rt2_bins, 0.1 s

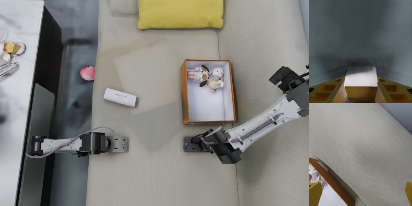R 176 -462 752, 40 -37 -84, -68 -73 0, 94. L -12 333 23, -1 -25 -97, 100 -7 0, 28. Camera -54 2 1478, 23 0 -97, 0 -100 0

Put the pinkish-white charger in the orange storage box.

0 128 128 128 128 128 128 0 128 129 130 128 128 128 193
